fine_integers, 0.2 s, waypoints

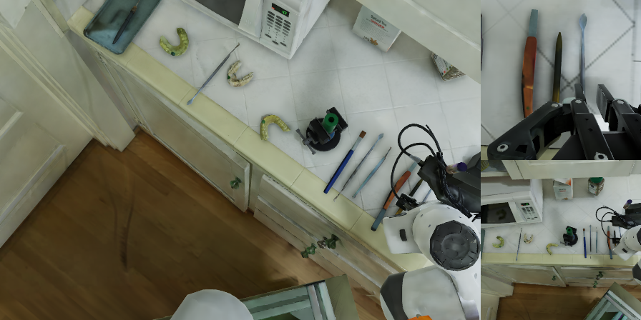R 171 -498 35, 23 -28 -93, -74 -67 2, 19. Camera 109 -94 1107, 23 -5 -97, -23 -97 0
17103,-49778,3519,26876,-11854,4926,1944

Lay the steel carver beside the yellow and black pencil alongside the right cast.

17745,-50320,3845,26892,-11918,5259,1924
